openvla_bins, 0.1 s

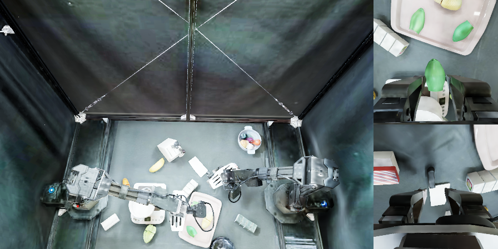R 119 240 1231, -38 18 91, -77 47 -42, 30. L -46 375 1080, -2 42 91, -2 91 -42, 31. Camera 1254, 1 -45 -89

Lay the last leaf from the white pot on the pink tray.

128 128 128 128 128 128 116 138 132 132 127 129 133 115
